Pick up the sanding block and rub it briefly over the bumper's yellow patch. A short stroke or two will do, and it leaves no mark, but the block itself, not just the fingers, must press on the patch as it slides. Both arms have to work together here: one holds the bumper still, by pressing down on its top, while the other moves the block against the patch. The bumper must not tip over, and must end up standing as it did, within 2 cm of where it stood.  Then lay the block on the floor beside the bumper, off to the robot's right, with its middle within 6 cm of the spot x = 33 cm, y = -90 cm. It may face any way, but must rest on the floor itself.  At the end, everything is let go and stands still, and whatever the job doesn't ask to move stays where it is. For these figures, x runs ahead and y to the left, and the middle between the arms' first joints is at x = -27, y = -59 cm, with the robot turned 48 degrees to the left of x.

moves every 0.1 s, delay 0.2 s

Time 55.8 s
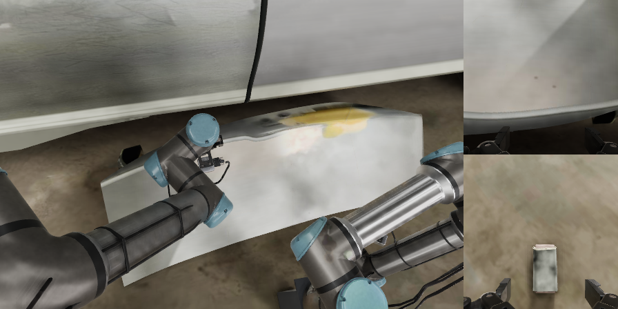C565 R654825303523597489454501411088 L492735358492595529404500472087

hold
hold
hold
hold
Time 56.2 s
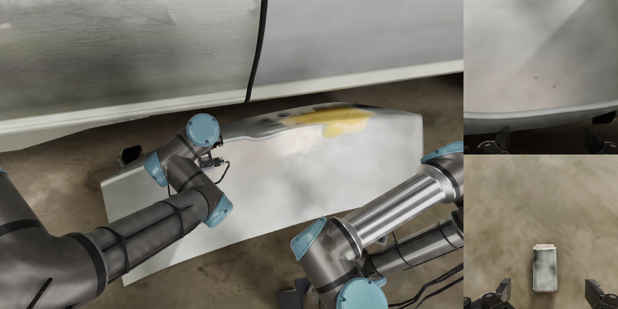C565 R654824303523597489454501411088 L492735358492595529404500472087

hold
hold
hold
hold
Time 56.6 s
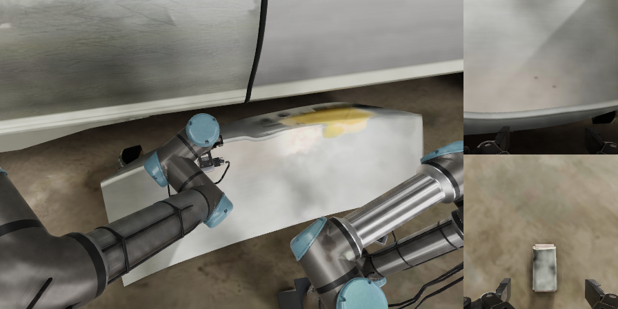C565 R654824303523597489454501411088 L492735358492595529404500472087

hold
hold
hold
hold
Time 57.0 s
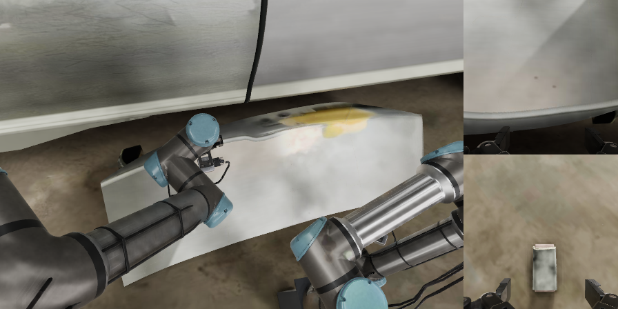C565 R654824303523597489454501411088 L492735358492595529404500472087

hold
hold
hold
hold
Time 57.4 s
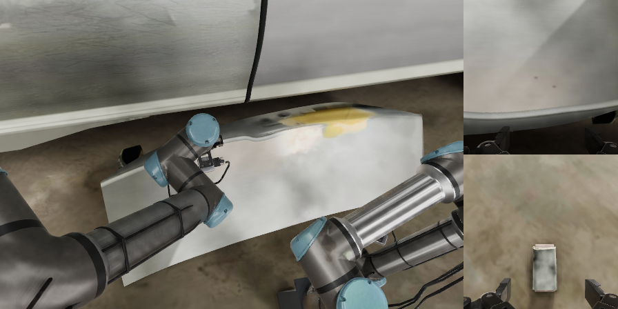C565 R654824303523597489454501411088 L492735358492595529404500472087

done
